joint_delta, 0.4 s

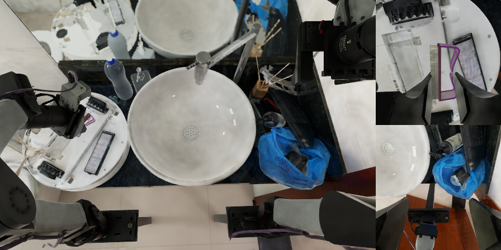R joints -12 87 109 -88 -4 -11, 272 -280 427, 42 -1 -91, 0 -100 1, 87. L joints 26 91 51 -35 28 61, 288 311 165, 40 -33 -85, -62 -78 1, 31. Camera 20 0 811, 37 -3 -93, -3 -100 2

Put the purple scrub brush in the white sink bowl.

L405387431517462366469
